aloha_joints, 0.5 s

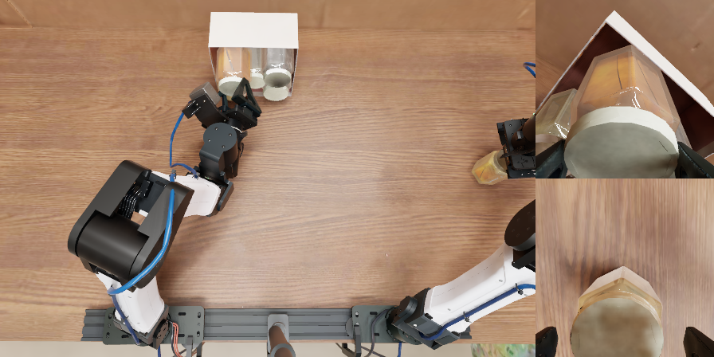R joints -31 116 93 -59 13 59, 335 -505 99, -1 -26 -97, -100 2 0, 76. L joints -26 113 42 67 -21 -42, 471 96 150, 99 -7 -8, 0 -76 65, 64. Camera 63 35 791, 31 -2 -95, 0 -100 2
[-0.452, 1.977, 0.733, 1.162, -0.368, -0.731, 0.68, -0.544, 2.027, 1.615, -1.035, 0.225, 1.033, 0.82]

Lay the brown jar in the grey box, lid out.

[-0.374, 2.128, 0.945, 1.086, -0.275, -0.721, 0.24, -0.547, 2.037, 1.611, -1.015, 0.216, 1.025, 0.82]
